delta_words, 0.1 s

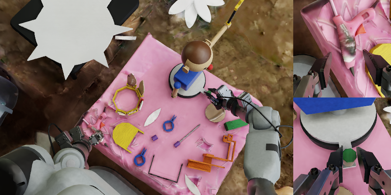R 255 1231 356, -47 70 54, 76 0 66, 23. L -207 1211 158, 11 93 36, 83 -28 47, 46. Camera 1275, 0 97 26, 100 0 0

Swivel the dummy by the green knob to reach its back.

R right 10 away 2 tipright 1 close 1 L right 0 open 1
